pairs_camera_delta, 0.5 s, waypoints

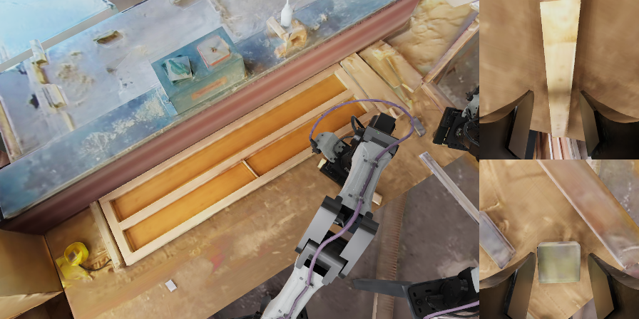R 596 -69 907, 22 -35 91, 97 21 -15, 58. L 301 54 887, -9 23 97, 60 -76 24, 53. Camera 899, -8 -33 -94

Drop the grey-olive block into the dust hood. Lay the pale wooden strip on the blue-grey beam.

R: position x=-2 y=-1 z=+1 rotation rx=-0.2 ry=-0.6 rz=-1.4 grip=-1 | L: position x=+2 y=+0 z=+8 rotation rx=+0.8 ry=+0.4 rz=+0.0 grip=-1
